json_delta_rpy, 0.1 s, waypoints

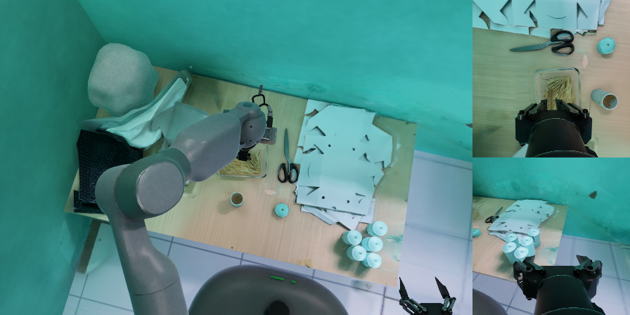R 297 -332 111, 76 22 -60, 28 -96 -1, 97. L 526 225 67, 0 0 -100, -99 -15 0, 19. Camera 257 170 1236, 21 6 -98, 26 -97 -1

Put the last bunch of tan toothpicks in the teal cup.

{"left": {"position": {"x": 1.0, "y": -9.3, "z": -11.9}, "rotation": {"roll": -0.1, "pitch": 0.2, "yaw": 0.0}, "grip": 0.20}}
